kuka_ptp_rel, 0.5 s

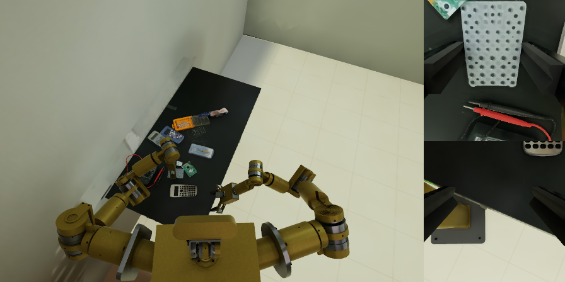R joints -54 73 44 -115 50 95 -9, 245 -31 55, 1 51 -86, 100 -2 0, 81. L joints 30 92 -40 -65 -42 109 30, 446 187 6, 1 1 -100, -100 6 -1, 63. Camera -113 -6 1324, 51 -2 -86, -3 -100 1

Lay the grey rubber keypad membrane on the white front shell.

R: PTP_REL {A1 -0.08, A2 -0.16, A3 -0.08, A4 -0.47, A5 0.00, A6 0.02, A7 0.08}
R: GRIP(81.8)
L: PTP_REL {A1 0.39, A2 -1.25, A3 -0.86, A4 -3.15, A5 -0.29, A6 2.13, A7 -0.65}
L: GRIP(58.7)
